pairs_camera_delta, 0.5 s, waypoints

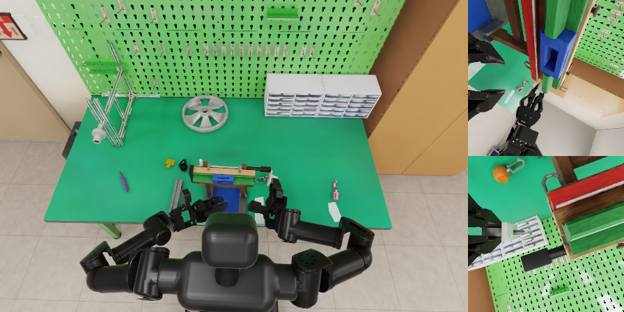R 191 122 1348, 1 -76 65, 35 -60 -72, 12. L -49 211 1309, 89 -33 33, 45 41 -80, 39. Camera 1428, 0 -54 -84

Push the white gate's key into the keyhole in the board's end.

R: position x=-26 y=-1 z=-13 rotation rx=+3.5 ry=+4.0 rz=-7.1 grip=-12 | L: position x=+0 y=+0 z=+0 rotation rx=-0.1 ry=+0.1 rz=+0.0 grip=+1
